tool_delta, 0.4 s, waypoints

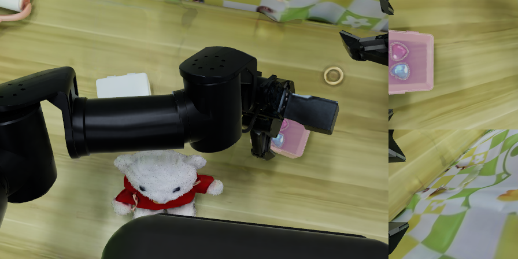R 261 679 275, -50 66 56, 75 0 66, 78. L 162 857 138, 41 90 -15, -35 1 -94, 106. Camera 920, 0 99 15, 100 0 0

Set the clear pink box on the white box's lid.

R500500500500500500499 L500500531499500500501
